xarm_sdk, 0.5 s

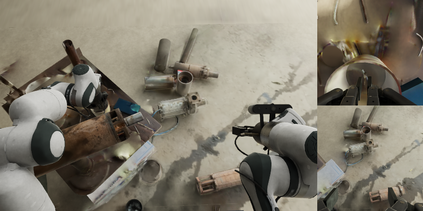R 348 -364 390, 47 1 -88, -2 -100 -2, 89. L 626 285 51, 1 0 -100, 60 -80 0, 14. Camera 71 -13 1158, 44 -3 -90, -3 -100 1
right.set_servo_cartesian([347.7, -363.8, 390.5, -178.4, -27.8, -1.8])
right.set_gripper_position(845)
left.set_servo_cartesian([626.1, 284.6, 51.2, 179.9, -0.4, 37.1])
left.set_gripper_position(134)

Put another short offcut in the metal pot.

left.set_servo_cartesian([663.5, 314.7, 125.8, 180.4, -1.5, 41.5])
left.set_gripper_position(245)
